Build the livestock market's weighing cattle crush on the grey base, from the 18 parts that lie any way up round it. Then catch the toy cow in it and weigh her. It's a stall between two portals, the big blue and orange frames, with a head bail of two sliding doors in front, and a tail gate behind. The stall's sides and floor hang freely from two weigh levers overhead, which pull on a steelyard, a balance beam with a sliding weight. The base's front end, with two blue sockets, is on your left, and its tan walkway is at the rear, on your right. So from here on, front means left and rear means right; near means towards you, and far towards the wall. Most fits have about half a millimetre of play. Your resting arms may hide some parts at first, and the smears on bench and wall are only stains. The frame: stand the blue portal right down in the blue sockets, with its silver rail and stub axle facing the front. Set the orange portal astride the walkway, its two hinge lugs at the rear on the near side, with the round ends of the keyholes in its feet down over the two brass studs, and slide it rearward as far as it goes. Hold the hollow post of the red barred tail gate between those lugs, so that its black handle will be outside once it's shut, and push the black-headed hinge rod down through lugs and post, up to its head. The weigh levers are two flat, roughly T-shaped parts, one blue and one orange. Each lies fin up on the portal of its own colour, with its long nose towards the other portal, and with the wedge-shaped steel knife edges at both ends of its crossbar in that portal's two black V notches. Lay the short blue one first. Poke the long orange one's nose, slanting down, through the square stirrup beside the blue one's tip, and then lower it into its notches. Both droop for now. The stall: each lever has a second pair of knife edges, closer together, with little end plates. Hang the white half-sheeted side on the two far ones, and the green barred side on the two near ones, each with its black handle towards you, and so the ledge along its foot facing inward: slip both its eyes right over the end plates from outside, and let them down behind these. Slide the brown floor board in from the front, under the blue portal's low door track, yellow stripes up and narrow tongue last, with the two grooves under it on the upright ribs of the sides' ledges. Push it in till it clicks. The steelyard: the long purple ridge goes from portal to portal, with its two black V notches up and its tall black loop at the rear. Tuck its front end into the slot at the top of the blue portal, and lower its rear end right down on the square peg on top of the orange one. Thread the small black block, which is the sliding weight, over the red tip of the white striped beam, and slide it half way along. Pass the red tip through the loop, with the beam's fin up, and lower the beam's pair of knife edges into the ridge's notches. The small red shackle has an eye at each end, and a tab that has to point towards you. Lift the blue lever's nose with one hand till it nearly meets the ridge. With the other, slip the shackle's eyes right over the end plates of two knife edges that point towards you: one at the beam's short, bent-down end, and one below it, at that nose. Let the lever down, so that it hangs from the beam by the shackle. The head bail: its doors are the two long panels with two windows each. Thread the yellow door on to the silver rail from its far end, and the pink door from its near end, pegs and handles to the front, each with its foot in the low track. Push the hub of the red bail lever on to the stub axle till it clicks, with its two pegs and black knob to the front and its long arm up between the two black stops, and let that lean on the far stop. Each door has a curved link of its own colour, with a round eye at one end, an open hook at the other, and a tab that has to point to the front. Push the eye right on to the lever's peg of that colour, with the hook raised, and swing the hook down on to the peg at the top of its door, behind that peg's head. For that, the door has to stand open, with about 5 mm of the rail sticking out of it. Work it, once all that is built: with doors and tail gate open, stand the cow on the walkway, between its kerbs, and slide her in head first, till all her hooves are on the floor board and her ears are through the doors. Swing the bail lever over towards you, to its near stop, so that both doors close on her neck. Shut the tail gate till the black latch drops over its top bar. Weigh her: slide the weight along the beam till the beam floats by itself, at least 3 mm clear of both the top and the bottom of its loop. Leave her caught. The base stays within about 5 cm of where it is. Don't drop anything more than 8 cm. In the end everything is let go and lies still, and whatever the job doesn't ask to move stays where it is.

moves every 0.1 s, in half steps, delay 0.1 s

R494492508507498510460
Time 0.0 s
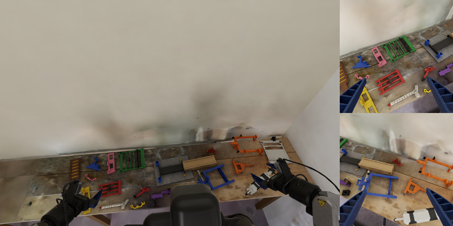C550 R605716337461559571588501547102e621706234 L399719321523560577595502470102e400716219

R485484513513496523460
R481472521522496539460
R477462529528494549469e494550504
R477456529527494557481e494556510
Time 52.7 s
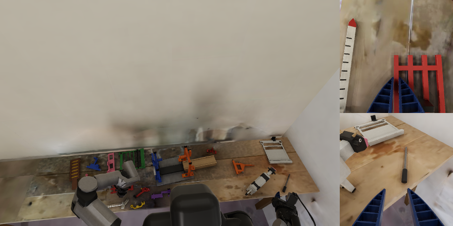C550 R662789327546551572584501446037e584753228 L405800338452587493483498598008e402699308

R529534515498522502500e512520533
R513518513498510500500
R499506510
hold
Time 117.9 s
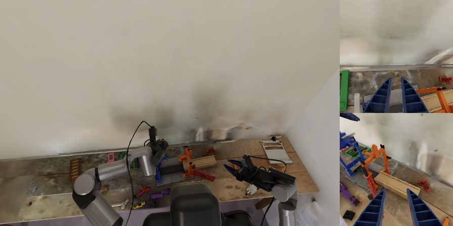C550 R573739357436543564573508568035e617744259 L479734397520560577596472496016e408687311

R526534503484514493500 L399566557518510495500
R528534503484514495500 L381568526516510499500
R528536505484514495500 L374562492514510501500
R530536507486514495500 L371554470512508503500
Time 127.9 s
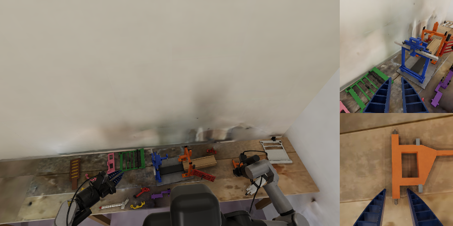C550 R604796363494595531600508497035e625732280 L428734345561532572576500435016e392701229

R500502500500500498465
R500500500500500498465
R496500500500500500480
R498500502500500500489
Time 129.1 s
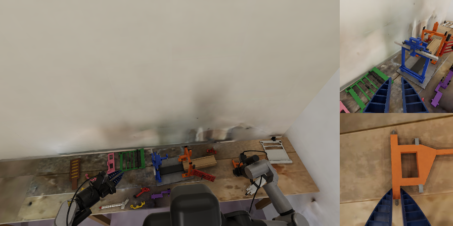C550 R604796363494595531600507497012e625732280 L428734345561531573577500436017e392702230

R496454504503506510490 L575484532505494470500
R492448508507510522490 L602480543502498466500
R481436511506518536490 L614478548498506468500
R473426515506524548490 L612478546496510470500
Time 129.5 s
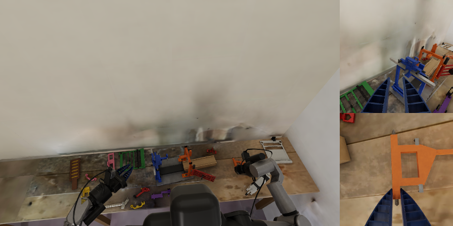C550 R601786363484593534598520492012e626731279 L443731353562516577578485440021e389707236

R463414520505526552490 L598482539495512478500
R457408522503524552490 L586484532495512484500
R447402527503520552490 L571486528495512486500
R442402529501520552490e497500516 L565486523495512488500
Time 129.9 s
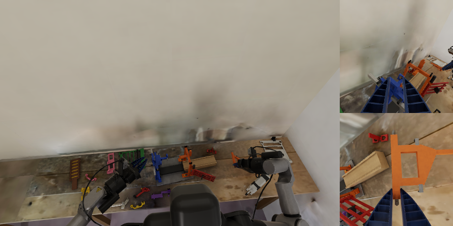C550 R592768367456580541580555477012e625733279 L462728361569509571570470435021e385711252

R440402529497518552490e497498520 L557490525494510492500
R442404529497516550490 L555488523496512492500
R438402531498512548490 L553488523496512494500
R434404529495510550490 L551490523496512494500
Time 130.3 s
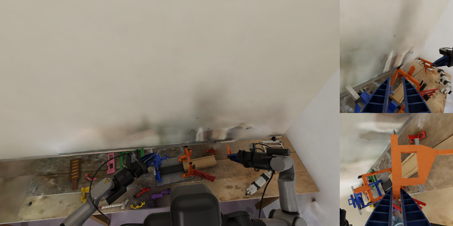C550 R579748372435560546550580467012e623734284 L473726366576506565562462431021e384712266

R434404529495510550490 L551490523494512496500
R435406527493508552490 L553490523494512496500
R433404527491506554490 L555488523496512498500
R433404527489504554490 L555490523494514498500
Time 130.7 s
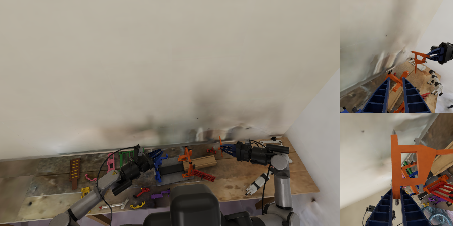C550 R565728378420535549514590460012e620738290 L484724371581506558555457428021e386711279

R435408525489502556490 L559490523494516500500
R437412523489500558490 L563490523494518500500
R443424519489496556490 L567490525494520502500
R449430515487494555490 L569492527494520506500
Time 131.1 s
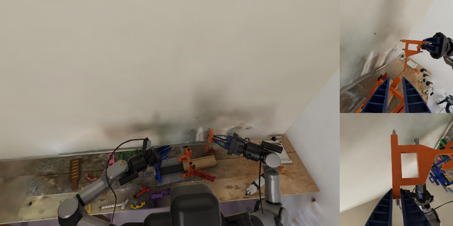C550 R552709383413504548477584451012e613744296 L496723376588508548545452425021e391708293

R459448512487492553490 L575492526493522512500
R468462508488490549490 L581492526493524516500
R482492509488492537490 L571496524495520518500
R490514505493494528490 L559498519497518520500
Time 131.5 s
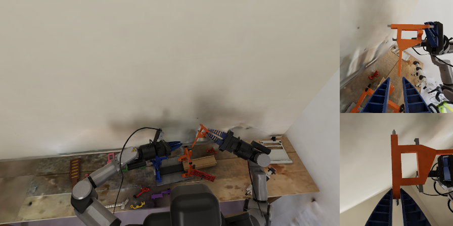C550 R544699385414476544452566442012e603752299 L512722381593518532537450422021e402702309

R496514504495498514490 L532498510499510512500
R500506502 L510496504
L498504502
hold
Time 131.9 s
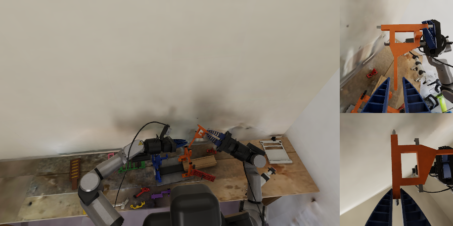C550 R544701386415469544447560440012e599756299 L518722382593525526535452420021e409697315

hold
L516506507
L533514512502502500500
L547516512
L549514514500504498500
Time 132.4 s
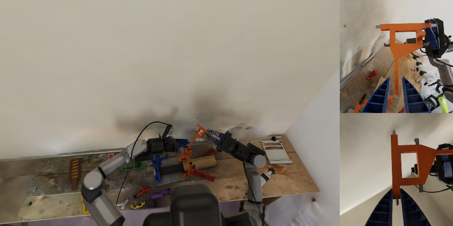C550 R544701386415470544447560440012e599755299 L522724384593525526535452419021e412698318

L538510510
L524506505
L510502504
hold
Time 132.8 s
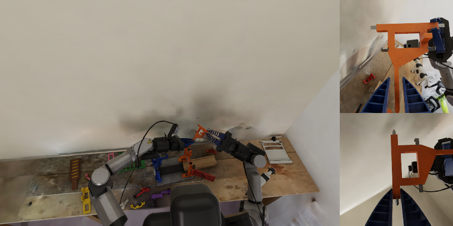C550 R544701386415470544447560440012e599755299 L529726386594524524533452419021e417701322

hold
hold
L500500500502500502479
L500500500502500502479
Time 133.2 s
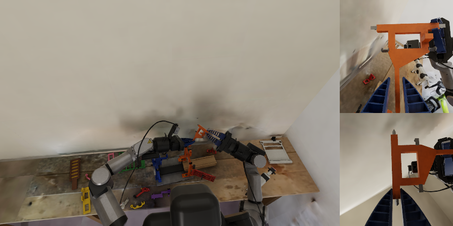C550 R544701386415470544447560440012e599755299 L529726386594524524533452419014e417701322

L500500500500498500493
L498500500500498500493
L498500500500500500493
hold
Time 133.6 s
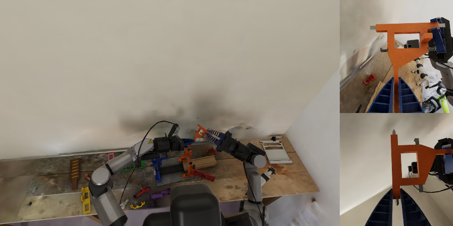C550 R544701386415470544447560440012e599755299 L529726386594525525534453419007e417700322

hold
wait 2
R500500500500500500514
R500500500500500500512
R500502500500500500509
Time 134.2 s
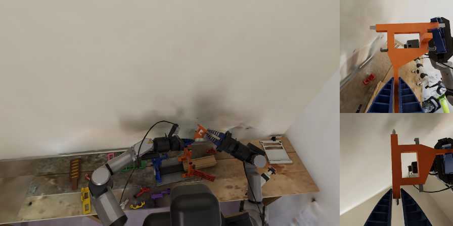C550 R544701386415470544447560440018e599755299 L529726386594525525534452419007e417700322

hold
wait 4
R506502496
R514506493
R529510487
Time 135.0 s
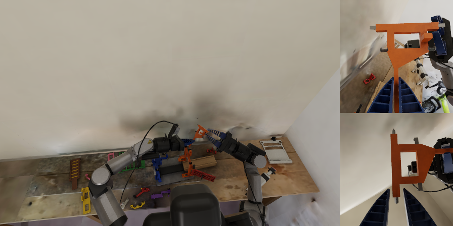C550 R544701385415470543447560440022e599756298 L529726386594525525534452419007e417701322

R539514482
R541516484
R537514486
R520508493
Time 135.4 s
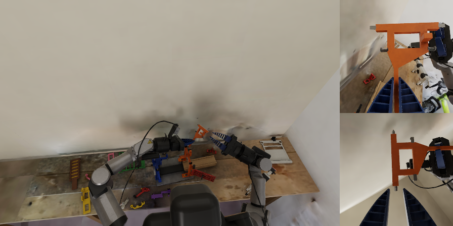C550 R551704381415469543447560440022e601756295 L529726386594525525534452419007e417701322

R508502498
hold
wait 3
R500502500510502493500 L500500500502500502493
R500504498519506487500 L498502500504502506493
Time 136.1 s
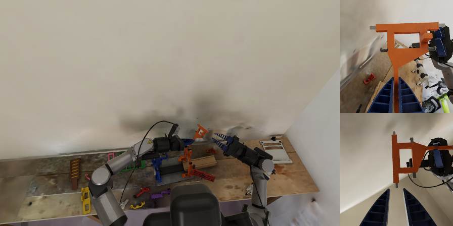C550 R553705381415470543448561441022e601756294 L529726386594525525534453419007e417700322

R504506496529512477500 L496506496505504510493
R506510490540514468500 L492508498507504510493
R509514484546514464500 L486512497511506515493
R511518481548514462500 L484516497513508517493
